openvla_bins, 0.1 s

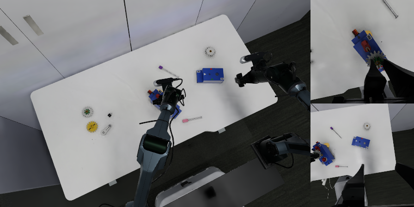R 390 -113 1028, -11 -4 99, 95 -31 9, 84. L 55 -8 1162, -5 13 99, 98 -19 7, 28. Camera 1229, 2 -26 -96

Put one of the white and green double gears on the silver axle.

128 128 128 128 128 128 218 128 129 131 128 128 128 31
